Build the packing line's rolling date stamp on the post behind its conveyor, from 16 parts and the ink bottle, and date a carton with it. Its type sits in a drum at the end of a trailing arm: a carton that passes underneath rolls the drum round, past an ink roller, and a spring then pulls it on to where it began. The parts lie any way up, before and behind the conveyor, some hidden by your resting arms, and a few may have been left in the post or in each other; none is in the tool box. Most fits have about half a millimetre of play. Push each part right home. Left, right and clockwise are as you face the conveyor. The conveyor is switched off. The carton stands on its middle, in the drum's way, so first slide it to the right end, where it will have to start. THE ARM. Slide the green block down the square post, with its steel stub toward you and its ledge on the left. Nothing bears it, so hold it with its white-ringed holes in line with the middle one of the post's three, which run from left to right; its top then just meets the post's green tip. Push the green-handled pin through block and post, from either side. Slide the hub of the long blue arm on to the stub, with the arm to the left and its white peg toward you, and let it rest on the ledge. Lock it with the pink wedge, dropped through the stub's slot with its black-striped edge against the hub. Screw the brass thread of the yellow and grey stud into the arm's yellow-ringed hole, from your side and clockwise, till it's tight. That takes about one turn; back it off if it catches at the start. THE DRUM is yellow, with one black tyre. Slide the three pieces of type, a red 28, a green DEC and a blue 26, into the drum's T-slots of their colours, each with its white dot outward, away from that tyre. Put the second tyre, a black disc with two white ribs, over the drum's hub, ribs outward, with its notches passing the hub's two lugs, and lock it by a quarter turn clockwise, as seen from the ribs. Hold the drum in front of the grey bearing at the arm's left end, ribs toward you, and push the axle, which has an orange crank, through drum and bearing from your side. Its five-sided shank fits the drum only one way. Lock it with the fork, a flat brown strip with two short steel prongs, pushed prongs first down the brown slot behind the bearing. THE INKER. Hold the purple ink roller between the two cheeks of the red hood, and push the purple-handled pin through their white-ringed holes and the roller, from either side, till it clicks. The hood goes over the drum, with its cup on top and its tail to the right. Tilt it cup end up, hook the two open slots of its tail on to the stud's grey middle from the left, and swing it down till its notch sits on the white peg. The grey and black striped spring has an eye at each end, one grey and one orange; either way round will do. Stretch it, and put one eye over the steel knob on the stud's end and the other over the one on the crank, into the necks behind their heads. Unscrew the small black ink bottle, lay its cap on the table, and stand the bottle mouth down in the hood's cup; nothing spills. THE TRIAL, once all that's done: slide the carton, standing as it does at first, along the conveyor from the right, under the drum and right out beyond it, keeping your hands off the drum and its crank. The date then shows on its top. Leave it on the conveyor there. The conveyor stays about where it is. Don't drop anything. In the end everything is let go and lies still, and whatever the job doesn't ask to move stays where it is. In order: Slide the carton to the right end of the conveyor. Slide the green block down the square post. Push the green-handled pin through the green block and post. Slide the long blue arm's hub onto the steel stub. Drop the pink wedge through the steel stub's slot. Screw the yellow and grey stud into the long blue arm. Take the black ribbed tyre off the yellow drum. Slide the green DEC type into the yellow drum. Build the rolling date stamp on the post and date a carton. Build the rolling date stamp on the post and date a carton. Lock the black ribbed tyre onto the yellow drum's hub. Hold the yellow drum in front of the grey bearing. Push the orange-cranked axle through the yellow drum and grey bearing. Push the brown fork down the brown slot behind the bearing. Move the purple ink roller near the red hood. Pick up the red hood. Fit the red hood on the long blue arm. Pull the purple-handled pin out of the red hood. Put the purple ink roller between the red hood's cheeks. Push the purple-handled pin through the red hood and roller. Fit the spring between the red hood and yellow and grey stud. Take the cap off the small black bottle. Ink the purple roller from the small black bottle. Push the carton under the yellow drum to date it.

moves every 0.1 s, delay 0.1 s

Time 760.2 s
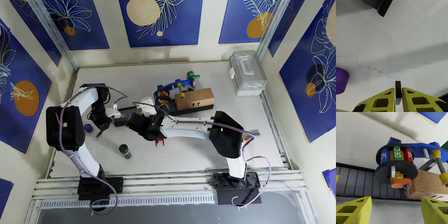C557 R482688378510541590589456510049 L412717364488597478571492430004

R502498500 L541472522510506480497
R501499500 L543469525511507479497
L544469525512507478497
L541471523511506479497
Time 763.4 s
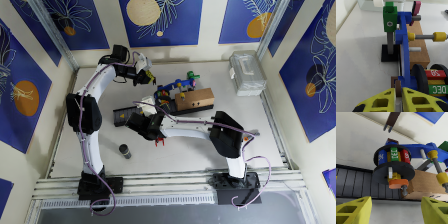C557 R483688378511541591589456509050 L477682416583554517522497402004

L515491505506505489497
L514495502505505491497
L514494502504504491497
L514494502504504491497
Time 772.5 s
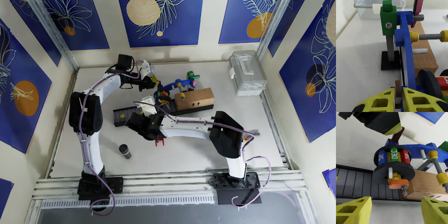C557 R483688378511541591590456509050 L482690416587545518520501402005

L496531498493497506500
L496530498492497506500
L496529497492497506500
L496529497492497506500
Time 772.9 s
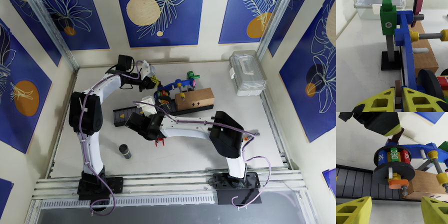C557 R483688378511541591590456509050 L482691416588544518520501402005

L496529497492497506500
L496529497492497506500
L499519499495498504500
L501508501499499501500
L501508501
L501509501
L500509500
L500509500
L500509500
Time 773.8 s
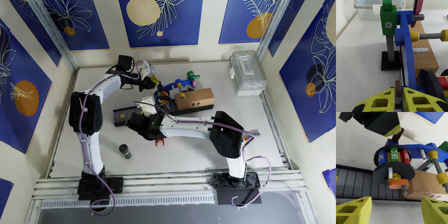C557 R483688378511541591590456509050 L482691416588544519520501402005

L500508500
L500508500
L500507500
L500507500
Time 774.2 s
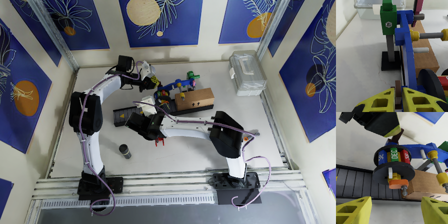C557 R483688378511541591590456509050 L482691416588544519520501402005

L500507500
L500506500
L500505500
L500504500
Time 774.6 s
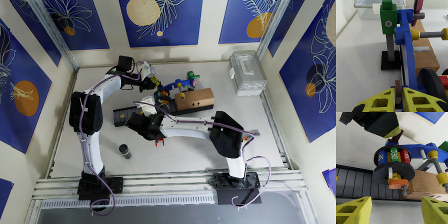C557 R483688378511541591590456509050 L482692416588544519520501402005

L500504500
L499502500
hold
L499498500
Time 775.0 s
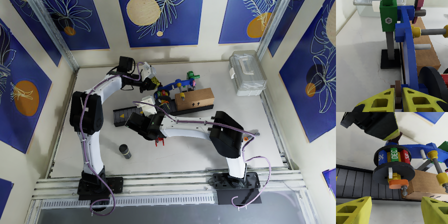C557 R483688378511541591590456509050 L483693416587545519521500402005

L498496500500500499500
L496492500501499497500
L496493500501499497500
L496493500501499497500
L496493500501499499522
L496493500501499499522
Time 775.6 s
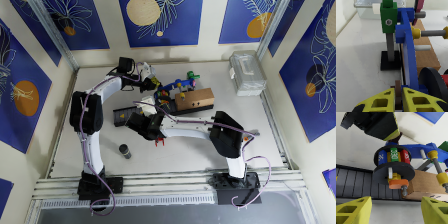C557 R483688378511541591590456509050 L483694416588543519521499402009

L497488501502500499513
L499480501503501497500
L499481501503501497500
L499481501503501497500
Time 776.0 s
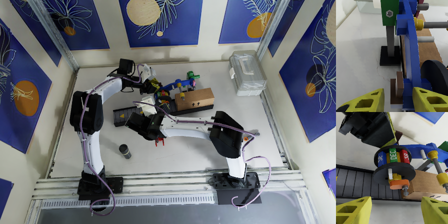C557 R483688378511541591590456509050 L482696416587545519522498403026

L499481500503501497500
L500482500503501497500
L498481499503501497500
L496480498503502497500
L494480497503502498500
L492480497503501498500
L491480497504501498500
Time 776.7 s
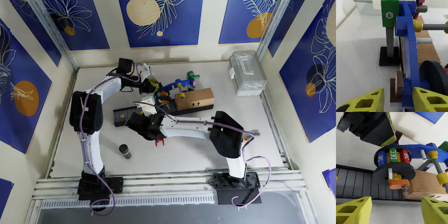C557 R483688378511541591590456509050 L481695416588544518522496403026

L493482498505501499500
L495485499505501499500
L498488499505502500500
L499488500506502499500
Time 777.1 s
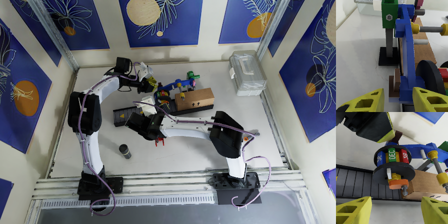C557 R483688378511541591590456509050 L480694415588544518522495403026

L499488500506501499500
L499488501506501499500
L498489501506501500500
L499492501505501500500
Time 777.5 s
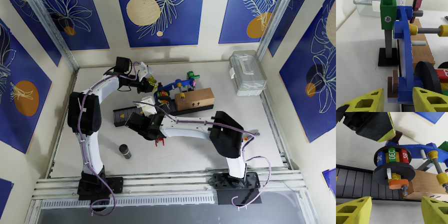C557 R483688378511541591590456509050 L480692415588544518521496402026

L499496502503500500500
hold
hold
hold
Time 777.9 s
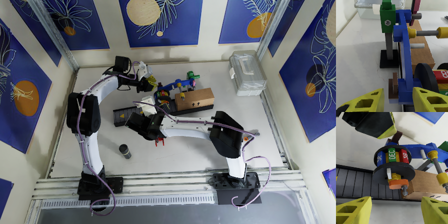C557 R483688378511541591590456509050 L479691415588543518521499402026

L486505496498498507540
L473510490495497513540
L473511490495497514529
L467515487492495518509
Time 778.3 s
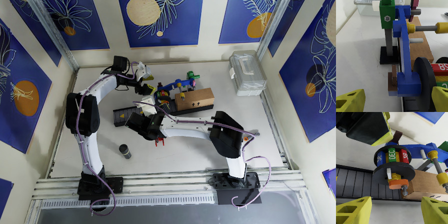C557 R483688378511541591590456509050 L476691414587546519521499402068

L464521483490495522500
L470522484490496520500
L465524482489495522500
L461526479488494524500
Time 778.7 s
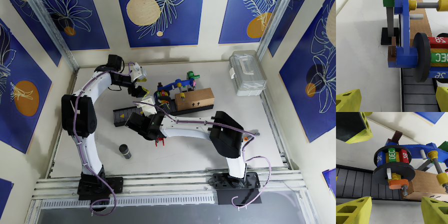C557 R483688378511541591590456509050 L467693412578559519525498403074

L466523481489495521500
L462522479489495522500
L459522477488496524500
L465519479489496521500
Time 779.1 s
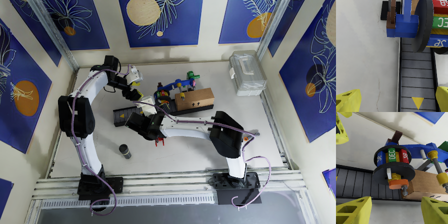C557 R483688378511541591590456509050 L458697408567572518530497405074

L461519477488496522500
L458520474487496524500
L463518477489497521500
L459518475488497523500
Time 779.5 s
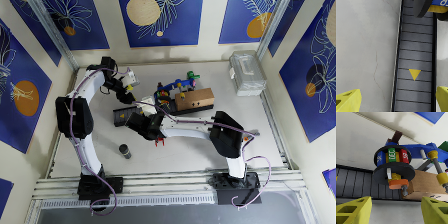C557 R483688378511541591590456509050 L448701404553584515534495406074

L456518473487496524500
L462516474488497521500
L458517472487496523500
L455518470486496525500
